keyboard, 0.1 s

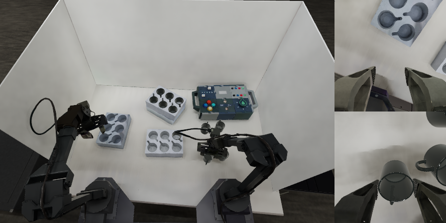R 207 978 321, -1 100 2, 97 1 -23, 50. L -349 788 366, 1 100 1, 92 -1 39, 46. Camera 1030, -2 85 53, 100 2 0

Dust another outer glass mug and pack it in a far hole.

R> r6 x14
